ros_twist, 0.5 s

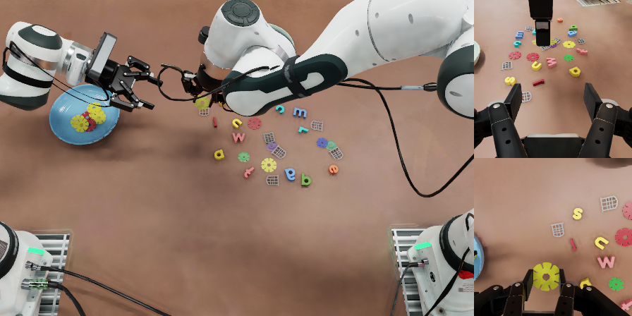R 378 67 152, 8 26 -96, -21 -94 -27, 38. L 392 189 155, -22 -89 -40, -97 25 -1, 70. Camera -214 -5 1083, 42 -1 -91, -2 -100 0

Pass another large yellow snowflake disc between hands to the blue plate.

right_twist: {linear: {x: 0.014, y: 0.055, z: 0.030}, angular: {x: 0.06, y: -0.02, z: 0.01}}
right_gripper: {position: 0.000}
left_twist: {linear: {x: -0.004, y: -0.051, z: 0.027}, angular: {x: -0.05, y: 0.02, z: 0.00}}
left_gripper: {position: 0.070}
